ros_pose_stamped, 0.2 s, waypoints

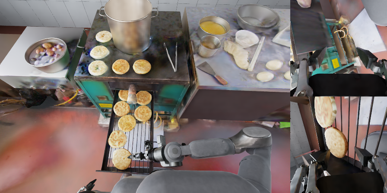R 173 137 54, -5 71 -71, 6 -70 -71, 67. L 32 361 -13, 68 -53 -52, -41 32 -86, 76. Camera 107 63 948, 48 2 -88, 4 -100 0
right_pose: {position: {x: 0.1732, y: 0.1375, z: 0.0543}, orientation: {x: -0.923, y: -0.036, z: 0.012, w: 0.383}}
right_gripper: {position: 0.0667}
left_pose: {position: {x: 0.0323, y: 0.3611, z: -0.0128}, orientation: {x: -0.383, y: 0.782, z: -0.442, w: 0.215}}
left_gripper: {position: 0.0759}

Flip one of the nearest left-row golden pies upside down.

right_pose: {position: {x: 0.1713, y: 0.1552, z: 0.0424}, orientation: {x: -0.922, y: -0.035, z: 0.012, w: 0.384}}
right_gripper: {position: 0.0539}
left_pose: {position: {x: 0.0326, y: 0.3611, z: -0.0129}, orientation: {x: -0.384, y: 0.782, z: -0.442, w: 0.215}}
left_gripper: {position: 0.0760}
